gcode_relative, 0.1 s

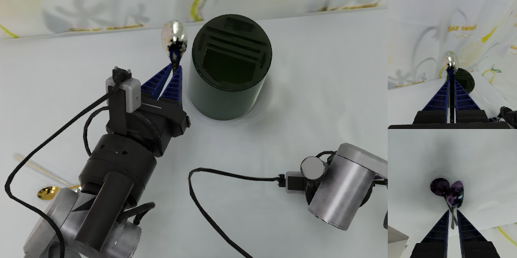R 238 -310 26, 7 -22 -97, 99 -13 11, 21. L 424 12 299, 85 -47 -26, -40 -88 27, 15. Camera 180 7 1018, 20 -2 -98, -11 -99 0

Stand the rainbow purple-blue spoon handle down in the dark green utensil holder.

T1 G91 G1 X-0.1 Y0.8 Z-0.5 A0.0 B0.0 C0.0 S16.9
T2 G91 G1 X4.0 Y-19.9 Z13.2 A1.1 B-6.3 C-3.3 S0.0
